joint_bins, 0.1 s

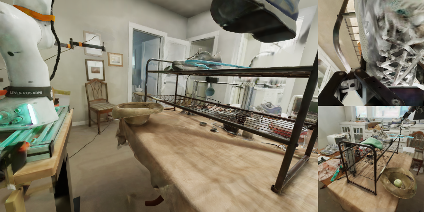R joints -15 16 -32 -90 36 128 -57, 590 -468 477, 54 -7 -84, 8 100 -3, 72. Camera 190 -673 275, 47 86 -21, 88 -47 5

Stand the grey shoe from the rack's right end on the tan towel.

132 119 126 117 113 134 144 94
